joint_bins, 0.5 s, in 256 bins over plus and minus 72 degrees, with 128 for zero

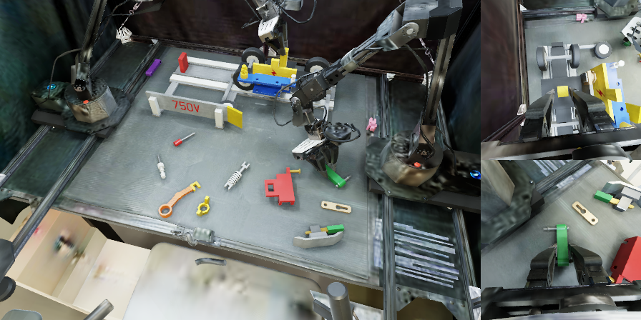R joints -8 16 39 23 74 -162, -53 -276 14, -44 -54 -72, -78 63 0, 21. L joints 34 35 -27 -22 55 41, 282 -80 149, -1 -56 -83, -100 1 1, 28. Camera -563 -161 708, 57 15 -81, 25 -97 -1

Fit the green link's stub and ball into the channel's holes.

128 128 128 128 128 128 42 129 126 130 127 128 129 182
